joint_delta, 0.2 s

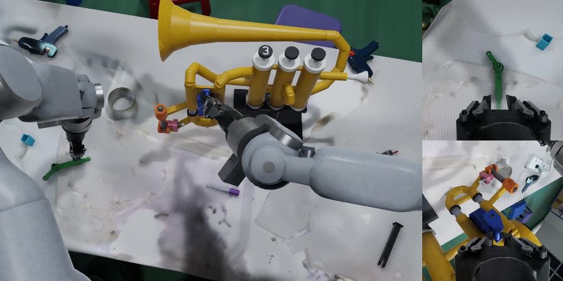R joints 21 70 -68 109 -40 -24 -48, 525 162 320, 65 54 -53, -11 76 64, 19. L joints 134 56 -26 -81 104 -26 -30, 406 533 64, -16 30 -94, 86 52 2, 29. Camera 95 58 1046, 41 9 -91, 21 -98 0

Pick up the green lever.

R499500500500499500499501 L527492495524499513498501
